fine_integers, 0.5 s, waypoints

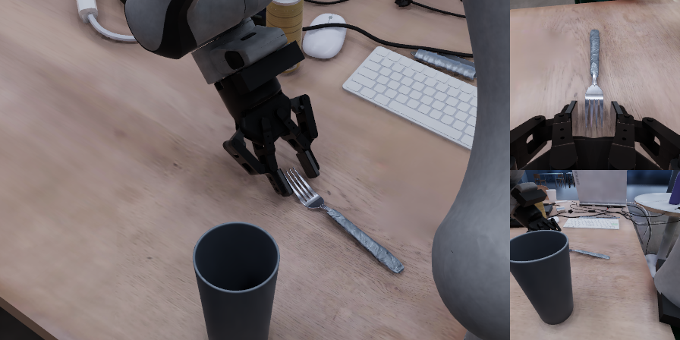R 381 -81 26, -71 -1 -71, -2 100 0, 40. Camera -107 412 802, 51 -44 -74, -66 -76 0
38077,-8057,2592,209,-23546,48,3995

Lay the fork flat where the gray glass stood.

39552,-8038,8393,209,-23546,48,8495
